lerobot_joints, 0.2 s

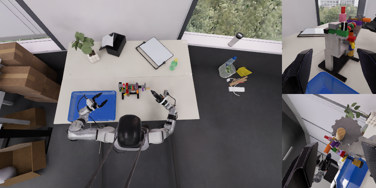R joints -21 -35 -11 17 89 56 50, 315 -133 167, 54 77 34, 49 5 -87, 57. L joints -35 111 -81 -13 -105 -58 -52, 256 218 199, 69 -72 -4, -72 -69 -1, 59. Camera 19 -43 1053, 30 0 -95, 3 -100 1
{"right_j1.pos": -20.7, "right_j2.pos": -35.2, "right_j3.pos": -11.2, "right_j4.pos": 16.8, "right_j5.pos": 89.2, "right_j6.pos": 55.9, "right_j7.pos": 50.0, "right_grip.pos": 69, "left_j1.pos": -34.9, "left_j2.pos": 111.1, "left_j3.pos": -81.3, "left_j4.pos": -12.6, "left_j5.pos": -105.2, "left_j6.pos": -58.3, "left_j7.pos": -51.5, "left_grip.pos": 71}

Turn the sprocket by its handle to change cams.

{"right_j1.pos": -16.0, "right_j2.pos": -40.0, "right_j3.pos": -12.9, "right_j4.pos": 7.0, "right_j5.pos": 79.5, "right_j6.pos": 47.6, "right_j7.pos": 53.8, "right_grip.pos": 72, "left_j1.pos": -34.9, "left_j2.pos": 111.1, "left_j3.pos": -81.3, "left_j4.pos": -12.6, "left_j5.pos": -105.2, "left_j6.pos": -58.3, "left_j7.pos": -51.5, "left_grip.pos": 72}
